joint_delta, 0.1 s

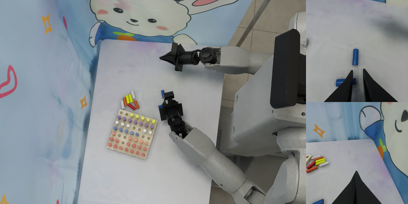R joints 32 -8 -1 125 -9 -26 -4, 439 -248 141, 92 0 -40, -1 -100 -2, 0. L joints -10 16 -31 -108 -17 35 41, 388 -82 42, 29 -70 -65, -92 -39 1, 18. Camera 396 278 1399, 4 -25 -97, -99 -16 0

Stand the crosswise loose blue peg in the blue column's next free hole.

L504496497506494492491499
